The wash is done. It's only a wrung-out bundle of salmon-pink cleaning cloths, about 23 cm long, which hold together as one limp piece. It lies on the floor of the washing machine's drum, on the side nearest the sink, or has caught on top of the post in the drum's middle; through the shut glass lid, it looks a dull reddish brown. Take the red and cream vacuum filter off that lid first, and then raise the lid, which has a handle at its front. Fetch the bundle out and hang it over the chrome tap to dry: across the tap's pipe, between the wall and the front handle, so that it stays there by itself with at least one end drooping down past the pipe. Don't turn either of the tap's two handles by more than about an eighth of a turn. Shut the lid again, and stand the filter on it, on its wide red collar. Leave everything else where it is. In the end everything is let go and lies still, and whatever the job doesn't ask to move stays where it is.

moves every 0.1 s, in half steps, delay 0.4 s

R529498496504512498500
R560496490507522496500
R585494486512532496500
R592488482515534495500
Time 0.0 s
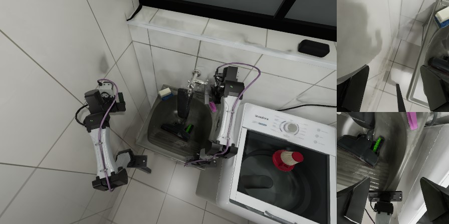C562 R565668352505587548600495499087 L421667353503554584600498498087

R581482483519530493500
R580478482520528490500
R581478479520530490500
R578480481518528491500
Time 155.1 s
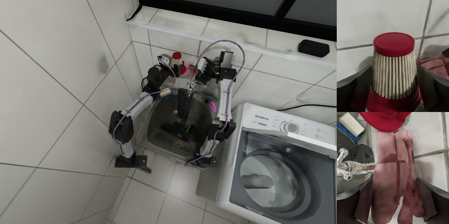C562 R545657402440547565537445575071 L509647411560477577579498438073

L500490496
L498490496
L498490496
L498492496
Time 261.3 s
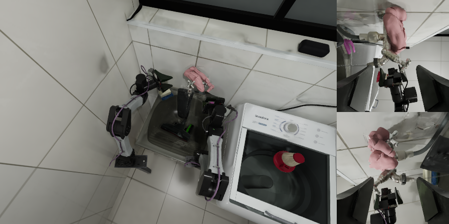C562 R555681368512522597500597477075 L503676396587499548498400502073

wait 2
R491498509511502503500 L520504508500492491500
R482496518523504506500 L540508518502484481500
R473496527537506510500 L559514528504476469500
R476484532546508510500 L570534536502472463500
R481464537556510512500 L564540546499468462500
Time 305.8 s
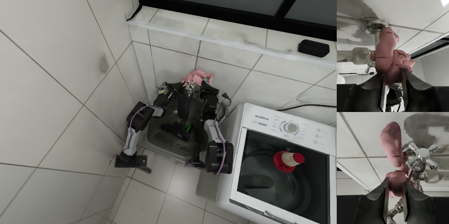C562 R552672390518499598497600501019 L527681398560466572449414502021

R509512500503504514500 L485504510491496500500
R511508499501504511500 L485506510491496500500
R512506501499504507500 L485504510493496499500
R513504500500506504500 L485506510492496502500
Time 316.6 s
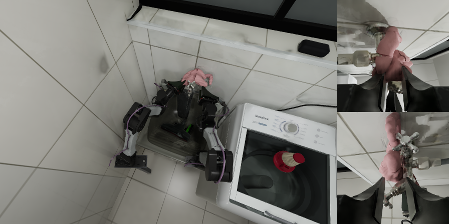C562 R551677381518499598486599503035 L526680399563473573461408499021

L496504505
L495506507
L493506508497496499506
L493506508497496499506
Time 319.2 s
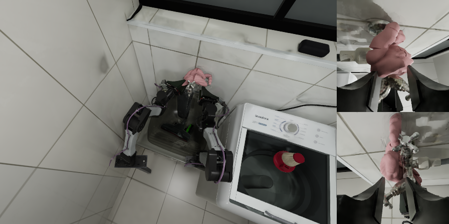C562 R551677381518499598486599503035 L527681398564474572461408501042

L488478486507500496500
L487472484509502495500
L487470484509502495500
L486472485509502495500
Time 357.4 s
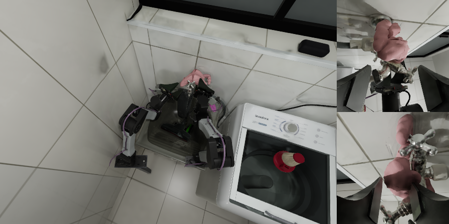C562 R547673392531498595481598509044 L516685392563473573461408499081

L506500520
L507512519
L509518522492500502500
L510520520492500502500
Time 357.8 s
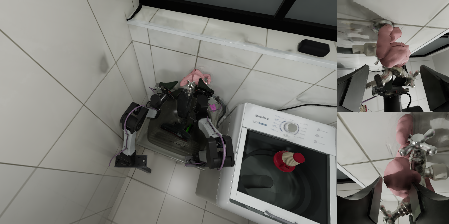C562 R547673392531498595481598509044 L517684395563470571460408497087

L510520520492500502500
L512518519492500502500
L512518519492500502500
L509518513492500502500
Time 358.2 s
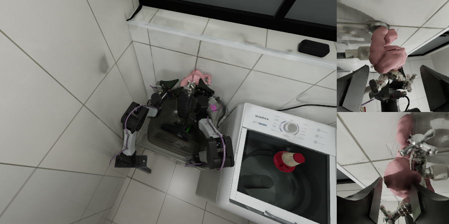C562 R547673392531498595481598509044 L518683397563469571459409496087

L505520511492500502500
L503522510490500503500
L502522508492500502500
L502520508492500502500
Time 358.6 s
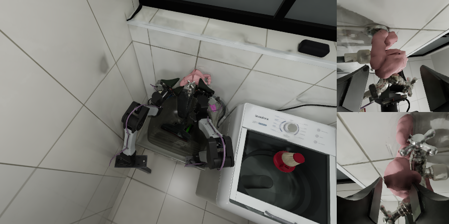C562 R547673392531498595481598509044 L519682398563469571459409496087

L504518507492500502500
L504516507494500501500
L503512505
L500508504
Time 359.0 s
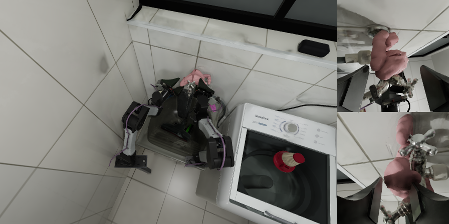C562 R547673392531498595481598509044 L519683399563470571460408497087

hold
hold
hold
hold
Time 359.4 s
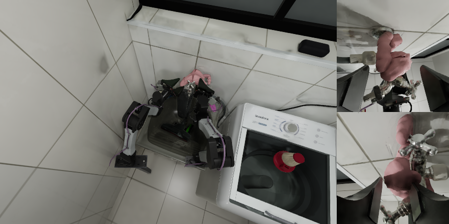C562 R547673392531498595481598509044 L520685400564472572461408500087

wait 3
R499502498
R501502497
R501504497500500500506
R501502497500500500506
R501500497503500501507
R500500496
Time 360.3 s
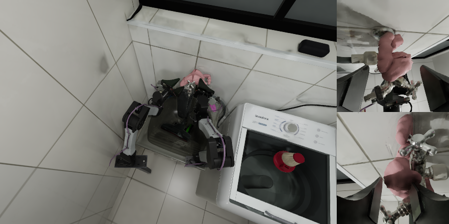C562 R547673392531498595481598508044 L520685400564472572461408500087

hold
R499496498
R500494500
R500494500
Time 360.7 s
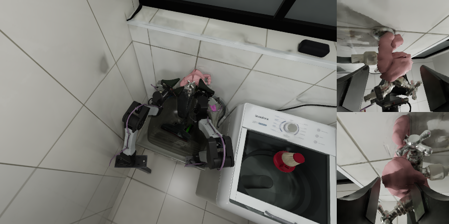C562 R547674391531498595481598508052 L520685400564472572460408500087

R500496500
hold
hold
hold
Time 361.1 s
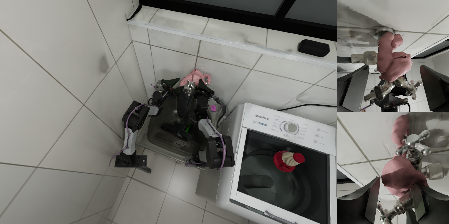C562 R547674391531498595481598508053 L520685400564472572460408500087

hold
R500496500
R499494498
R500492496
R501490493
R499490489
R499490485
R499490480
R498492479
R498496483
R498498487
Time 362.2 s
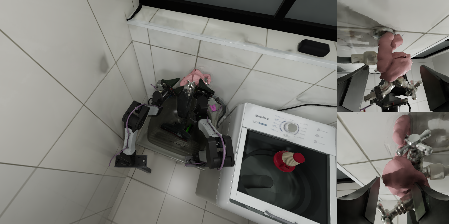C562 R547674391531497595481598509053 L520685400564472572460408500087

R499500489
R497500490
R497500490
R498500492
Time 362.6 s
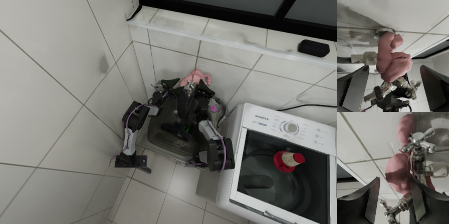C562 R547672389532496595481598511053 L520685400564472572460408500087

R496498493
R498500496
hold
hold
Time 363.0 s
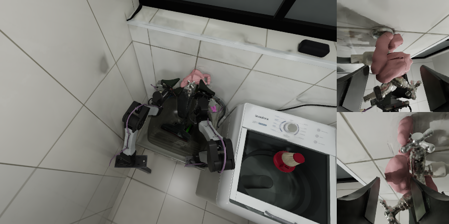C562 R547672389532496595481598510053 L520685400564472572460408500087

hold
hold
hold
hold
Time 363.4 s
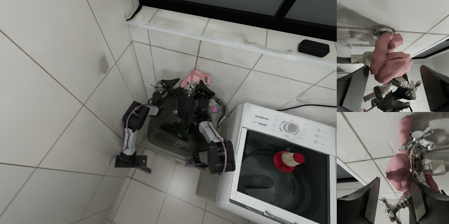C562 R547672388532497595481598509053 L520685400564472572460408500087

L500502500
L500504500
L502506499
L502508499
L502510499
L502512499
L502512499
L504512498
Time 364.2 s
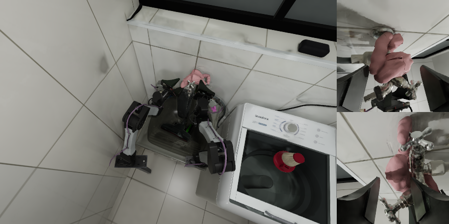C562 R547673388532498595481598509053 L520685400564472572460408499087

L501508497
L503506496
L503504496
L503504496
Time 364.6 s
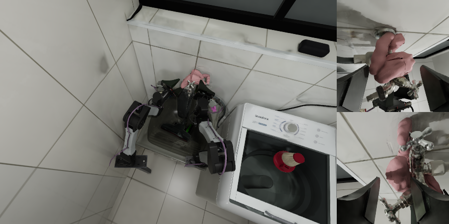C562 R547673388532498595481598509053 L520687400563472572460408499087

L503506496
L503506496
L503506496
L501506497
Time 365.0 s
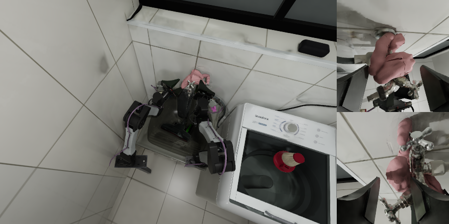C562 R547673388532498595481598509053 L520687400563472572460408499087

L501506497
L500506500
L500506500
L500506500
L500504500
hold
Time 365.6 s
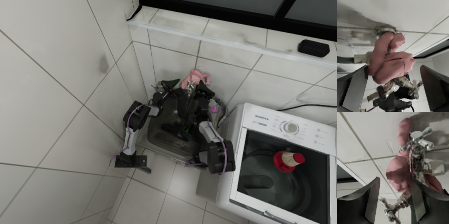C562 R547673388532498595481598509053 L520687400563471572460408499087

L499504498
L499504498
hold
hold
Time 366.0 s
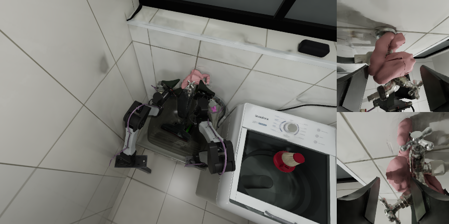C562 R547673388532498595481598509053 L520687400563472572460408499087

hold
hold
hold
hold
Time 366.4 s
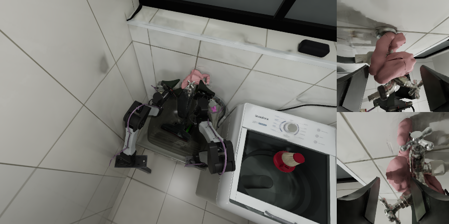C562 R547673388532498595481598509053 L520687400563472572460408499087

hold
L502500499
L502500499
L504502500
L504504500
L506506499
L506508499
L504510500
L504508500
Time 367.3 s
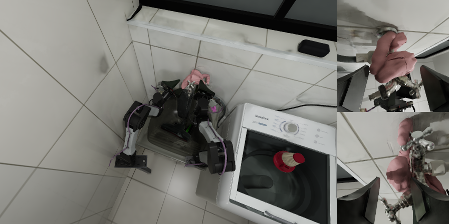C562 R547672388532497595481598509053 L520688399564472572460408500087

L501506502
L501504502
L499504503
L499504503
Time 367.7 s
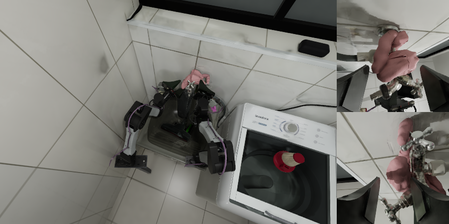C562 R547672388532497595481598509053 L522688399564472572460408500087

L501504502
L501504502
L501504502
hold
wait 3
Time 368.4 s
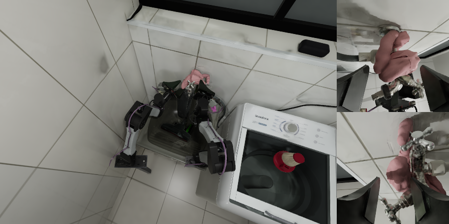C562 R547672388532497595481598509053 L522689399564472572460408500087

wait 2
R498504487
R495506473
R498508452495498498506
R500512437491496496506
R509522430476488488512
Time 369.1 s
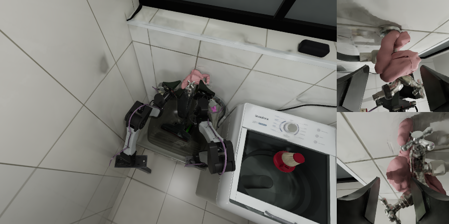C562 R547672388532497595481598509053 L522689399563472572460408500087

R515544436463482481509
R511560461459482481505
R502578470454478481508
R492584475452476482508
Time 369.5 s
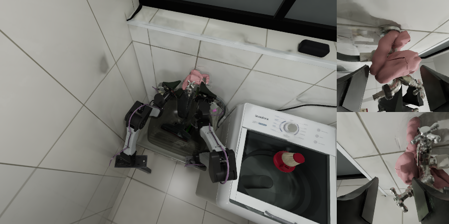C562 R547668380531494595481597513060 L522690399563472572460408500087

R496570471457476482505
R494550470465478484500
R492538475470480486507
R489526479476482488507
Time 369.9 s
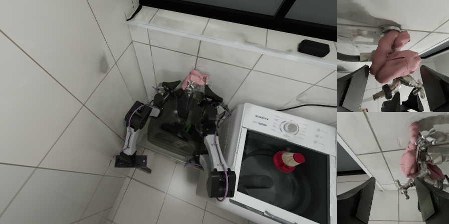C562 R552670371525503597487599500073 L522690399563472572460408500087

R490516480481484489500
R493510481484484490500
R495508482484486490500
R497506481485486492500
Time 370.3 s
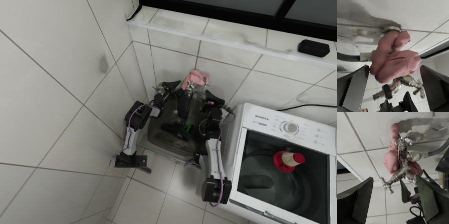C562 R554675367520513597492599488078 L522690399563472572460408500087

R493502486487488493500
R492502488490490494500
R490502494493492495500
R493500495495494496500
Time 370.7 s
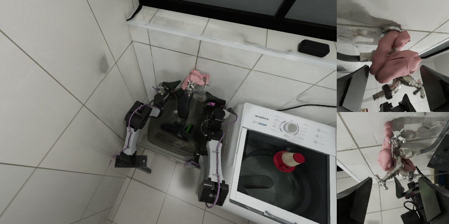C562 R554677364516519597495598482080 L522690399563472572460408500087

R495496496497496495500
R495496496498496496500
R498494496
R499494498
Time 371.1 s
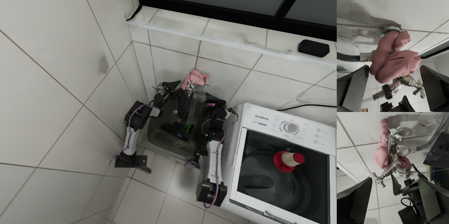C562 R554677363513522597497598479080 L522690399563472572460408500087

hold
hold
hold
hold
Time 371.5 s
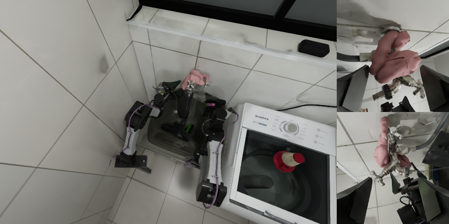C562 R554677362512522597498598478080 L522689399563472572460408500087

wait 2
L502502499
L504504500
L504506500
L504508500
L504510500
L504508500
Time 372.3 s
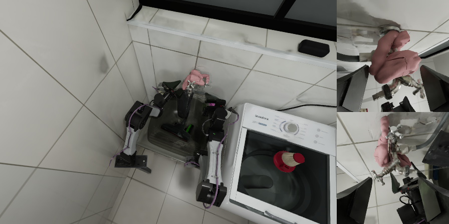C562 R553677362512522597499597478080 L522689399564472572460408500087

L504508500
L503504501
hold
hold
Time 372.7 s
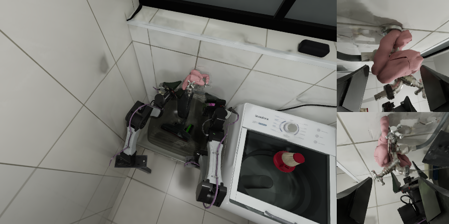C562 R553677362512522597499597478080 L523690399564472572460408500087

hold
L498504501
hold
hold
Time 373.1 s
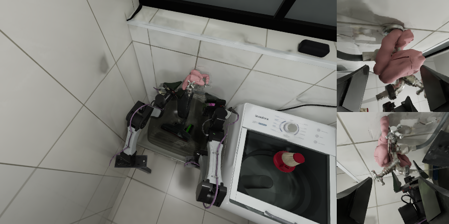C562 R553677362512522597499597478080 L523691398564472572460408500087

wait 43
L483502497
L464506496
L447504489
L434490489
L422468479505502497500
L419444469508504494500
